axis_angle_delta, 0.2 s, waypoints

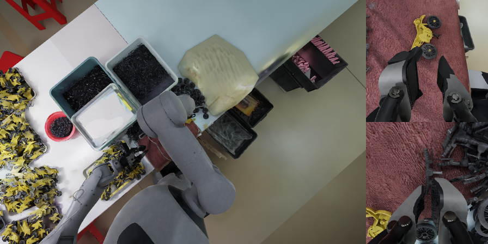R 317 -327 16, 11 19 -98, 86 -51 0, 7. L 257 -46 120, -14 -92 -36, -94 1 34, 15. Camera 206 -293 930, 4 -3 -100, -64 -77 0

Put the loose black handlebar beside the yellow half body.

right position: -0.1 0.3 1.9; rotation: -0.37 -0.75 0.55 0.7; gripper: 0.0
left position: 0.0 0.0 0.0; rotation: 0.45 -0.69 -0.57 0.8; gripper: 1.5
